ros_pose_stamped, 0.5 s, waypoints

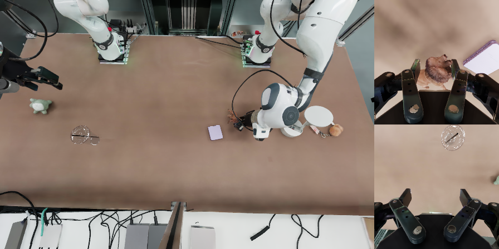R 541 -474 437, -6 4 -100, 5 -100 -4, 85. L 531 316 87, -26 -21 -94, 73 -68 -5, 48. Camera 838 24 933, -32 0 -95, -2 100 1
right_pose: {position: {x: 0.5408, y: -0.4742, z: 0.4368}, orientation: {x: -0.999, y: -0.023, z: 0.030, w: 0.020}}
right_gripper: {position: 0.0846}
left_pose: {position: {x: 0.5313, y: 0.3163, z: 0.0874}, orientation: {x: 0.903, y: 0.395, z: -0.165, w: 0.045}}
left_gripper: {position: 0.0475}

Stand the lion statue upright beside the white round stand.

left_pose: {position: {x: 0.5081, y: 0.3912, z: 0.1203}, orientation: {x: 0.946, y: 0.286, z: 0.066, w: -0.137}}
left_gripper: {position: 0.0066}
